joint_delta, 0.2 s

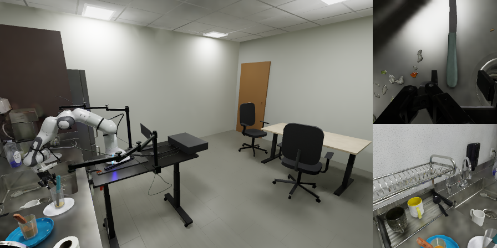R joints -3 57 -14 -100 33 125 5, 494 -99 68, -34 34 -88, 71 71 0, 56. Camera 267 1637 984, -54 -80 -26, -83 56 0

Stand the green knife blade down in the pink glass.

R501502496501503506500501
